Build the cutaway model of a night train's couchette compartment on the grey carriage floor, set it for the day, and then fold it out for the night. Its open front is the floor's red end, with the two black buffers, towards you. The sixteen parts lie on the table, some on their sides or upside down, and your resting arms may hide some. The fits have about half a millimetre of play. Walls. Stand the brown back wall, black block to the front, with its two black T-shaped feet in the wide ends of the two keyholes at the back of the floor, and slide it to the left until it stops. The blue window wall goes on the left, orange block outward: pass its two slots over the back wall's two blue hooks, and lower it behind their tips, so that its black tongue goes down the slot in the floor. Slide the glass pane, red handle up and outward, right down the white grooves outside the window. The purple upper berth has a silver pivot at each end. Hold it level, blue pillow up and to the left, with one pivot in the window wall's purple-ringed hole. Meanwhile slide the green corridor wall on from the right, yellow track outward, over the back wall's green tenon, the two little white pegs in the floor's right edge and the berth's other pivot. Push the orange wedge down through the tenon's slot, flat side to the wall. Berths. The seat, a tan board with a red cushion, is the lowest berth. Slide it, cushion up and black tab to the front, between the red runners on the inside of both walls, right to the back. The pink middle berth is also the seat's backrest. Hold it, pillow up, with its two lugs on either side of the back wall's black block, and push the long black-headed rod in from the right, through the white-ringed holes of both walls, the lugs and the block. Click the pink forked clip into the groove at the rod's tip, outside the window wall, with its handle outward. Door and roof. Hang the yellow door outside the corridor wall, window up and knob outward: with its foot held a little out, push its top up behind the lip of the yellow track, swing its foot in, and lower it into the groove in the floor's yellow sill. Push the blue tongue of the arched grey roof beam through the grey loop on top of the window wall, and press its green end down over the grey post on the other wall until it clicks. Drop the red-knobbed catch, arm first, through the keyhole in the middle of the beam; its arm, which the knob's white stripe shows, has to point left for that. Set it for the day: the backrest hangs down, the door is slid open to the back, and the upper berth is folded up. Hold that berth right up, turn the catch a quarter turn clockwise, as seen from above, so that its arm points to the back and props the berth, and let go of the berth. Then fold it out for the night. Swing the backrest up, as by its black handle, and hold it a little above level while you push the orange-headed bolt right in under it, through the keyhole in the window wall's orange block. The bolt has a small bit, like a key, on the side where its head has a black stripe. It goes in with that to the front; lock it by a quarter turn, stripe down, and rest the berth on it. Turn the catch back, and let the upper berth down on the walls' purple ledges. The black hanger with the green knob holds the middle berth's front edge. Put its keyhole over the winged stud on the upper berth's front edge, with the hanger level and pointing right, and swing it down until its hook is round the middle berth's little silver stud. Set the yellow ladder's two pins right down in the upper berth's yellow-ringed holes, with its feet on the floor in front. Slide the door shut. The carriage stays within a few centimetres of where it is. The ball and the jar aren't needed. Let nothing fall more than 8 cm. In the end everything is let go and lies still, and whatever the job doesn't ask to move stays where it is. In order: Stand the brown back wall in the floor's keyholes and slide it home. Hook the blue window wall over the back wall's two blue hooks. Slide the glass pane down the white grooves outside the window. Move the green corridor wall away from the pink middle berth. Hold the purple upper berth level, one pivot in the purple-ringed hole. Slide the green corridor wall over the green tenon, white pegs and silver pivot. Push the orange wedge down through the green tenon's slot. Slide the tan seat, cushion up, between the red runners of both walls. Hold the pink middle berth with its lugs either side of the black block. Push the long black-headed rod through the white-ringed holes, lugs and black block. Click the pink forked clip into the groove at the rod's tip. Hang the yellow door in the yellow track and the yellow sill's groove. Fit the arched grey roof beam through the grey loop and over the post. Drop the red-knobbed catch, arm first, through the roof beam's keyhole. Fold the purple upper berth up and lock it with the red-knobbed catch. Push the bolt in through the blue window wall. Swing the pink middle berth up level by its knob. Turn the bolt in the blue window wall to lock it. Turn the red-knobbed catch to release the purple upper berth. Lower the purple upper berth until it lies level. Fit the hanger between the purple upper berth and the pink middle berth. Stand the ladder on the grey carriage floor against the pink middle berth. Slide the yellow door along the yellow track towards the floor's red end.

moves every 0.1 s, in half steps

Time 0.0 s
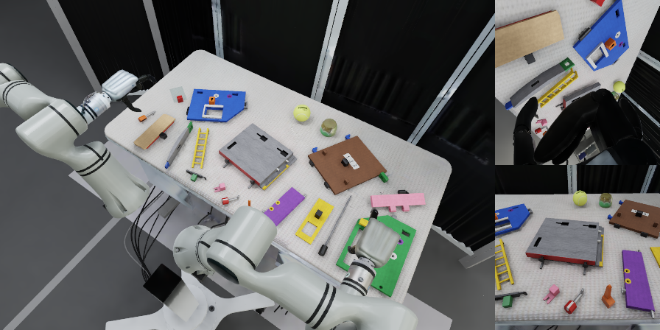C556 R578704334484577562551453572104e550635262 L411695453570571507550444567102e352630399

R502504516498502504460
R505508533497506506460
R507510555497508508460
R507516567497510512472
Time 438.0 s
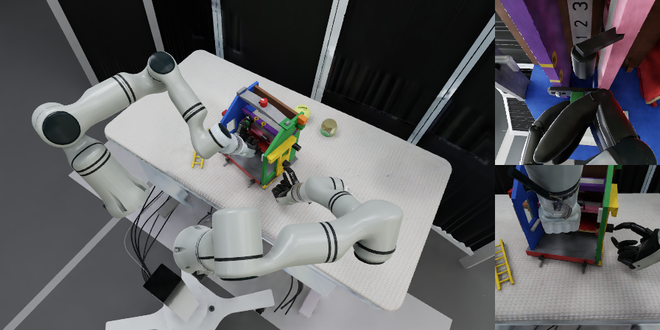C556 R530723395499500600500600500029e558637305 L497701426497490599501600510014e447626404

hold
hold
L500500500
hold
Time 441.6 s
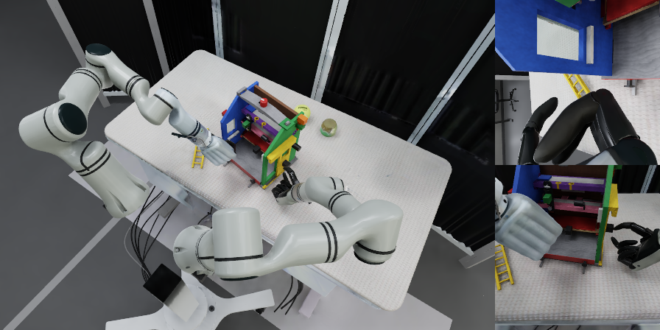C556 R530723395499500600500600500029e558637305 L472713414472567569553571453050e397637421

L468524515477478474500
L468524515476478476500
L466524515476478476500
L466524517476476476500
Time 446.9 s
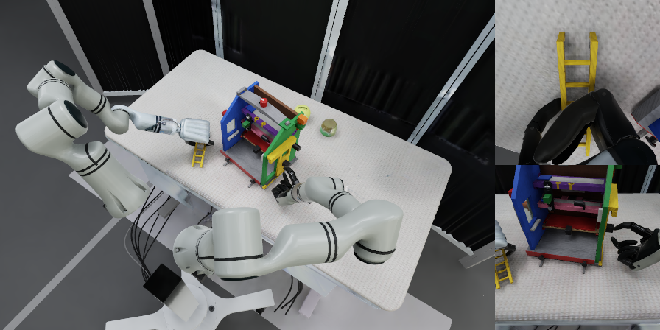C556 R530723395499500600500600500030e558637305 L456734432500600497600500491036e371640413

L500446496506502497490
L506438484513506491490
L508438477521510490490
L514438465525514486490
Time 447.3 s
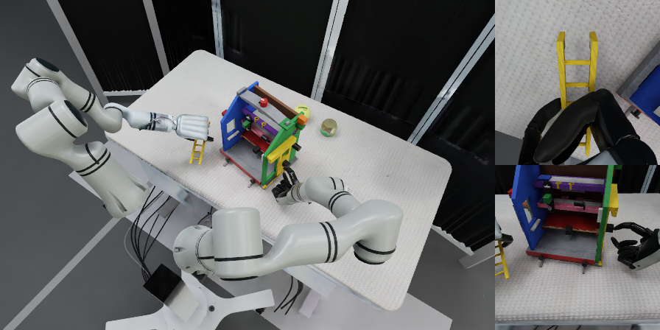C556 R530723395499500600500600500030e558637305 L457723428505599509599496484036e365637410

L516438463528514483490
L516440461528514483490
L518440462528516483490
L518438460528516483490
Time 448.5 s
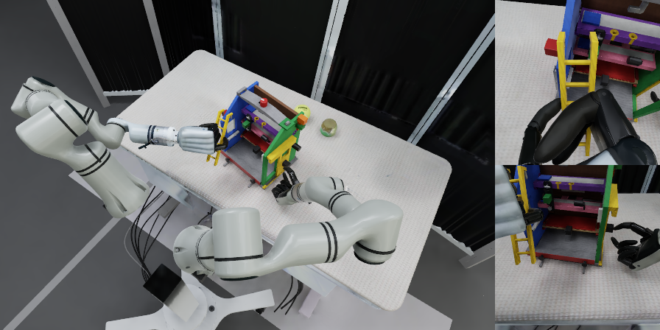C556 R530723395499500600500600500030e558637305 L478695409548568556581490443036e364648405

L545492490517512492490
L559492490527516489490
L567510491532518485490
L563528496532516485490
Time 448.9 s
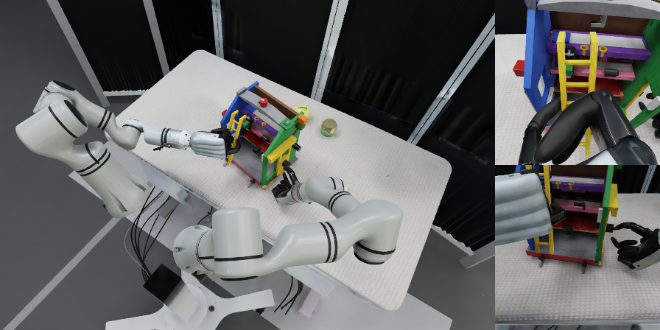C556 R530723395499500600500600500030e558637305 L488696409558553562575497434036e372653407

L537526496519508492490
L528520499511506495490
L527524509511504495490
L527528511509504495490
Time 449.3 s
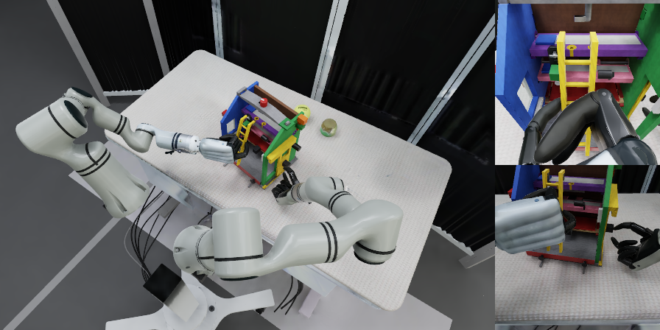C556 R530723395499500600500600500030e558637305 L494702410562544565572501431036e380659408

L518514502504504496490
L516506506
L515504510
L515504512
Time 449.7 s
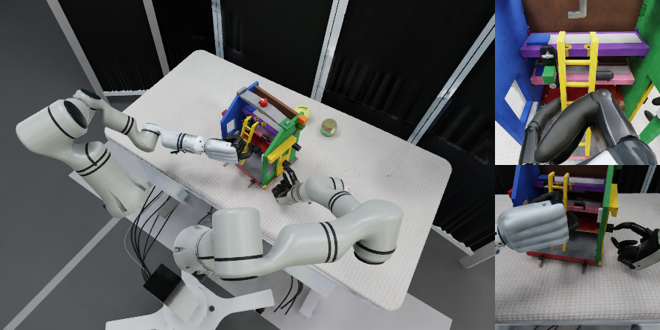C556 R530723395499500600500600500030e558637305 L497704412563543565571502430036e385661409

L513502509
L513500509
L513500511
L513500511
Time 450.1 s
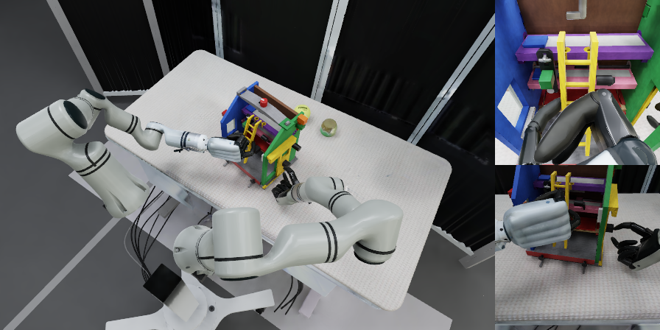C556 R530723395499500600500600500030e558637305 L500705414563543565571502430036e388661409

L509500507
L506498503
hold
hold
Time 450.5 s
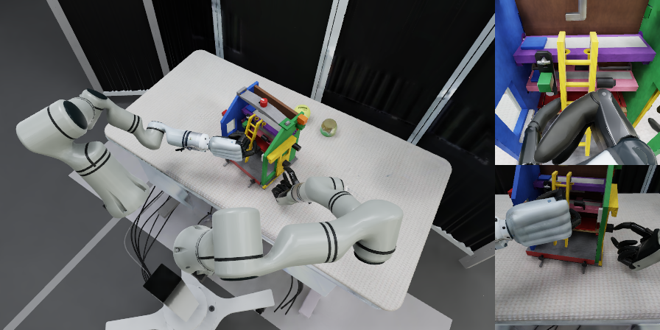C556 R530723395499500600500600500030e558637305 L501704415563543565571501430036e389662409

hold
L504502504500500498490
L507504507
L509506507500500498490
L509504507500500496490
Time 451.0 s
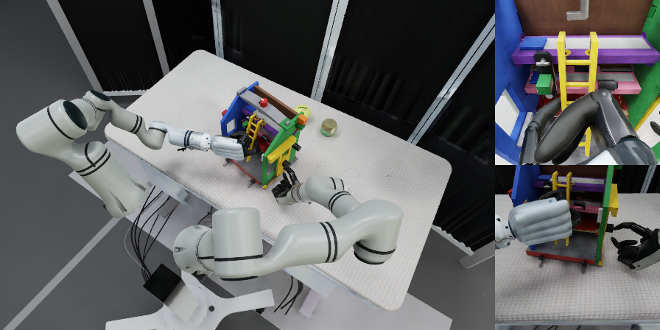C556 R530723395499500600500600500030e558637305 L502705416563542565572501430036e391663409

L507504507
L508504503
L506506503
L504508502
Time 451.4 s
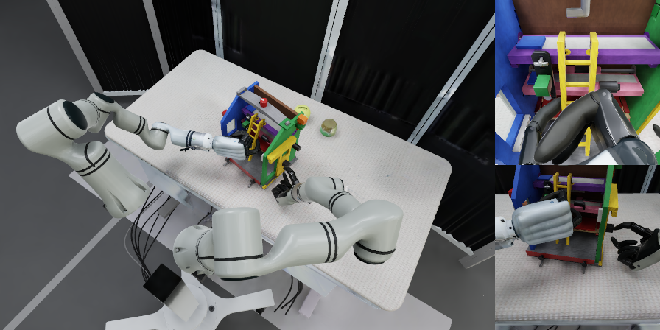C556 R530723395499500600500600500030e558637305 L503707418564541565572500430036e393664408

L502506500
L500506498
L500508498
L500510498
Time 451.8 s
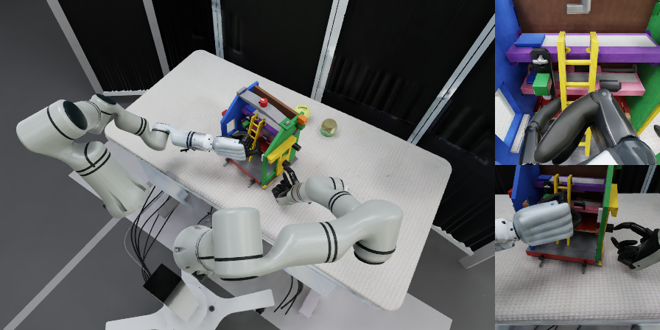C556 R530723395499500600500600500030e558637305 L503707418564540565572500430036e394665408

L500514498
L500518498
L498518498
L500512500
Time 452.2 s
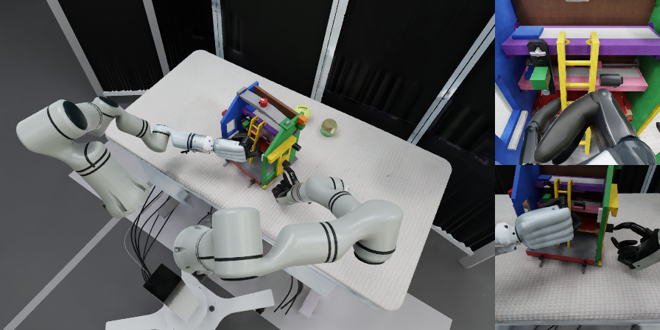C556 R530723395499500600500600500030e558637305 L503710417564541565572500430036e395666407

L500508498
L500506498
L500506498
L498504498
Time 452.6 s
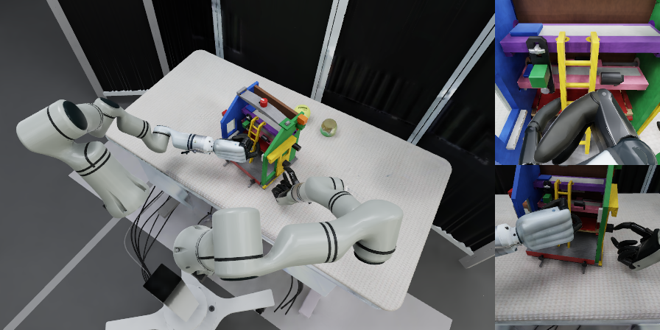C556 R530723395499500600500600500030e558637305 L503710417564540565572500430036e396667406

hold
hold
L500502498500500500520
L500502500500500500520
L500502500500500500517
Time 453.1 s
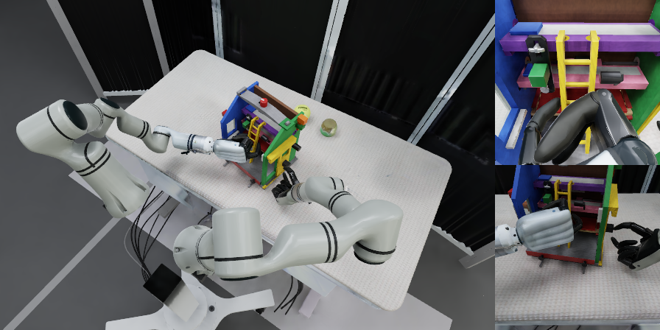C556 R530723395499500600500600500030e558637305 L503711417564541565572500430043e396667406

L500500500500500500505
hold
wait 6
L494494495
L491490491
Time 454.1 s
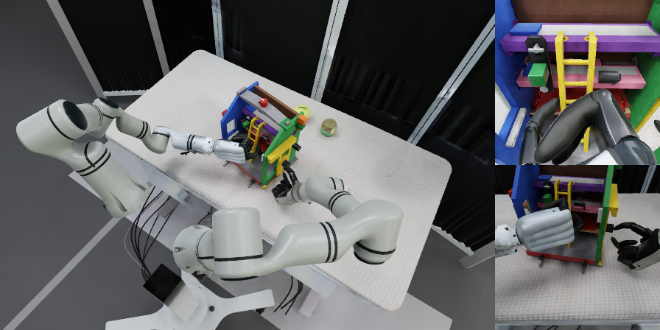C556 R530723395499500600500600500030e558637305 L503710416564541565571499430044e394666406

L478482484
L468476477
L453478469
L443484468
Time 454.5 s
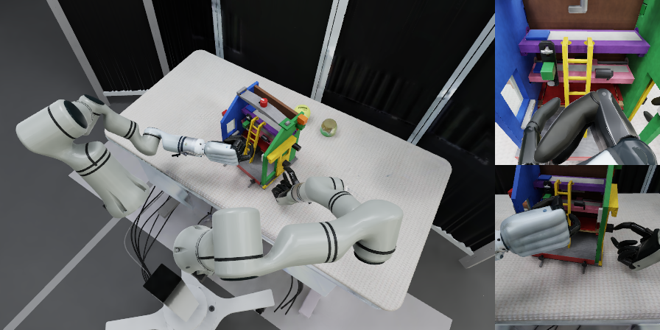C556 R530723395499500600500600500030e558638305 L494705409564540565571499430044e383663406

L458492478
R501500510 L453490491
R504500519 L438486496
R504498520 L438486498
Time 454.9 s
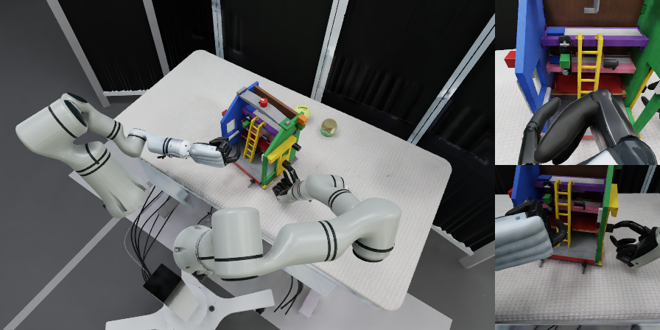C556 R531723397499500600500600500030e558638306 L485703407564541565572499430044e375660405

R504500520 L441482508
R506500525 L438478520
R505498527 L433476525
R502498516 L456484516
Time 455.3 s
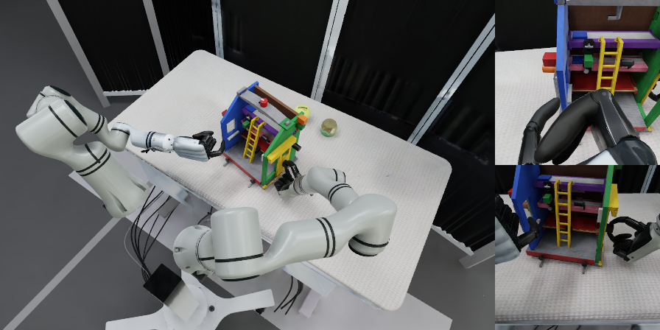C556 R532723402499500600500600500030e557640309 L473698411564541565572500430044e366653404

R497500506 L462486514
R498500502 L460486514
L458486516
R502500502 L467490513
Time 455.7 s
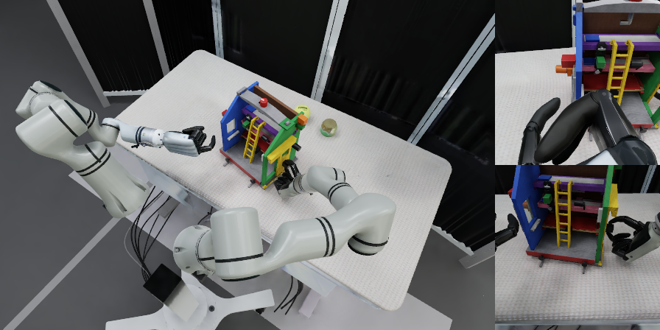C556 R532723402499500600500600500030e557640309 L466695413564541565571499430044e363649404

L473492511
L479494508
L483496508
L485496507
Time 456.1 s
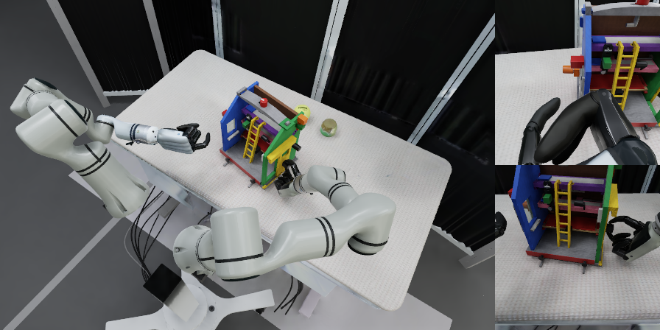C556 R532723402499500600500600500030e557640310 L463694414564541565571499430044e361646403

L485496507
L485496507
L485498507
L487498507
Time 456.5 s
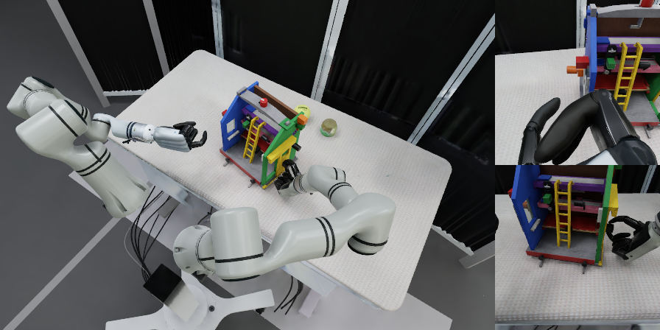C556 R532723402499500600500600500030e557640310 L460693415564540565572499430044e361645403

R500500500500500502467 L492498503
R500500500500500502467 L496500502
R500502498500502502486
R500502498500502500486
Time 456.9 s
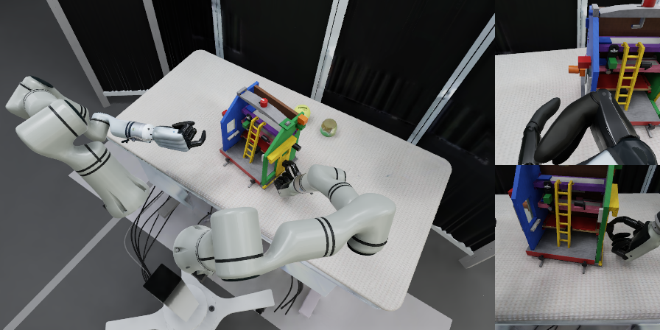C556 R532723402499500600499600500018e557640310 L460693415564541565572500430044e360645403

R500502500500500500486
hold
hold
hold
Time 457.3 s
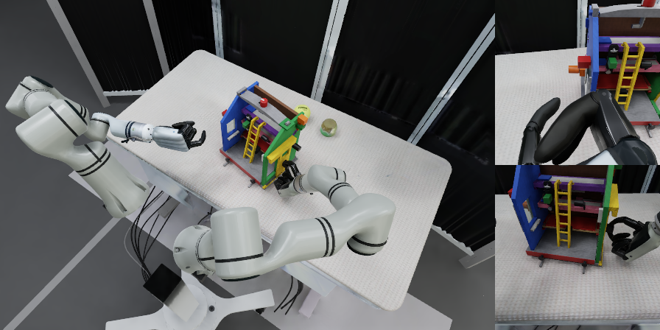C556 R532723402499500600499600500018e557640309 L460693415564541565572500430044e360645403

hold
R496500498
R495498493
R491498491
R491498491
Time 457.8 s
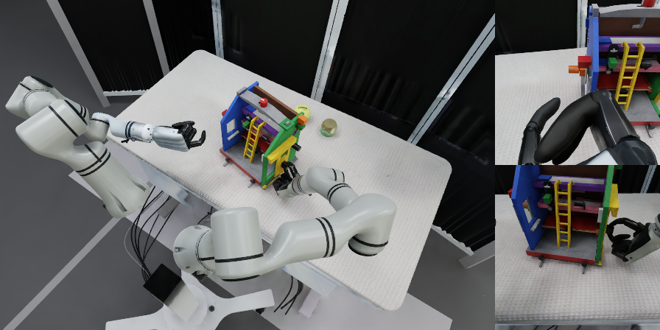C556 R531723401499500600499600500018e557639309 L460693416564541565572500430044e360645403

R493500493
R493500493
R493498491
R491498491
